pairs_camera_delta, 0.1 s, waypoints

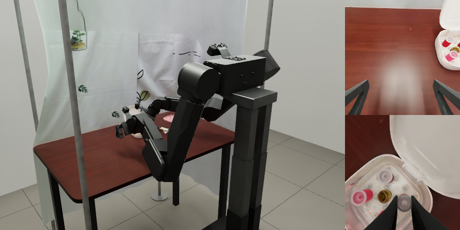R -173 64 1759, -55 78 30, 6 -32 94, 19. L -236 91 1542, -49 40 77, 77 -22 60, 97. Camera 699, 0 -94 -34

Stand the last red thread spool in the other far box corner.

R: position x=-8 y=-15 z=-6 rotation rx=+0.8 ry=-1.0 rz=+2.1 grip=-11 | L: position x=+0 y=+0 z=+0 rotation rx=-0.3 ry=+0.0 rz=+0.2 grip=+3
